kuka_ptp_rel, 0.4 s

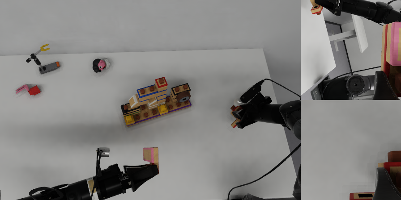R joints -23 90 -42 46 37 -95, 316 -330 73, 43 28 -86, 60 -80 3, 31. L joints -66 61 -19 9 -31 -79, 106 -9 242, 28 -95 -12, -26 -19 95, 31. Camera 5 1 853, 43 -3 -90, -6 -100 1

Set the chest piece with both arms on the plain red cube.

R: PTP_REL {A1 6.36, A2 -5.79, A3 2.14, A4 0.76, A5 0.54, A6 0.52}
R: GRIP(19.9)
L: PTP_REL {A1 6.79, A2 3.55, A3 -1.82, A4 13.01, A5 -2.77, A6 -7.61}
L: GRIP(19.9)
